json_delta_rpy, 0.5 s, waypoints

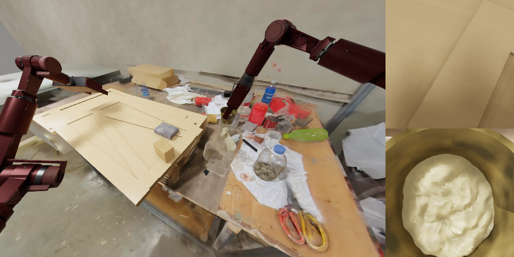R 697 -157 227, 12 24 -96, 89 -45 0, 69. L 907 551 222, 74 -4 -67, -6 -100 -1, 91. Base. Camera 220 1 529, 77 0 -64, 0 -100 0

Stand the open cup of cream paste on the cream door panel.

{"right": {"position": {"x": -20.1, "y": 111.5, "z": 20.0}, "rotation": {"roll": 0.2, "pitch": 0.4, "yaw": 3.3}, "grip": 0.72}, "left": {"grip": 1.00}}
